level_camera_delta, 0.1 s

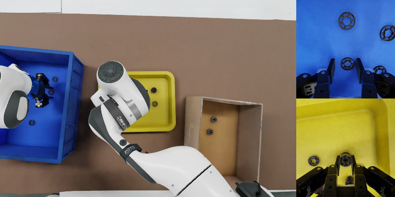R -86 833 45, -2 98 -19, -99 0 12, 25. L -397 846 90, 0 100 -1, -3 1 100, 40. Camera 862, 4 100 8, 100 -4 0

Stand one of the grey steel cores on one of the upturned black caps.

R501505501500500500475 L500498504500500500499
